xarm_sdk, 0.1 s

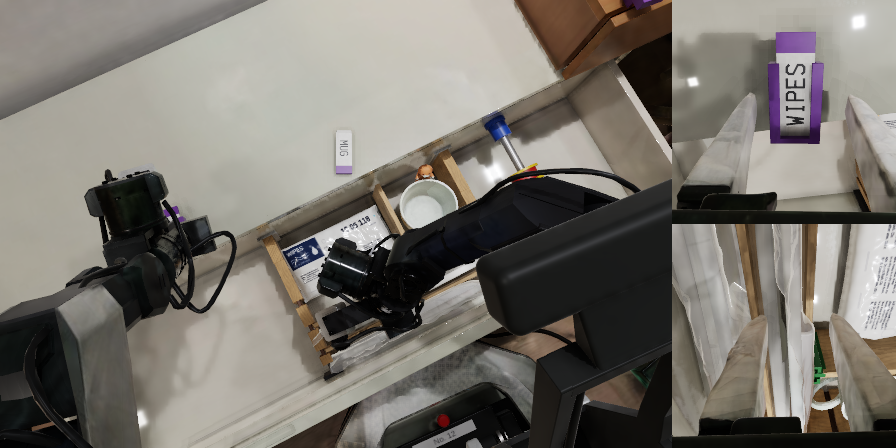R 257 40 -74, 1 2 -100, 100 3 1, 39. L 446 273 47, 35 -3 -94, -11 -99 -1, 56. Camera 251 119 762, 17 -7 -98, -40 -92 0
right.set_servo_cartesian([256.5, 40.0, -74.5, 179.6, -1.3, 91.9])
right.set_gripper_position(339)
left.set_servo_cartesian([445.7, 273.2, 46.8, -179.5, -20.5, -6.3])
left.set_gripper_position(482)

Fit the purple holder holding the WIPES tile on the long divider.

right.set_servo_cartesian([257.6, 29.9, -42.5, 179.2, -1.7, 90.2])
right.set_gripper_position(341)
left.set_servo_cartesian([446.6, 275.3, 30.3, -179.7, -20.1, -6.1])
left.set_gripper_position(481)
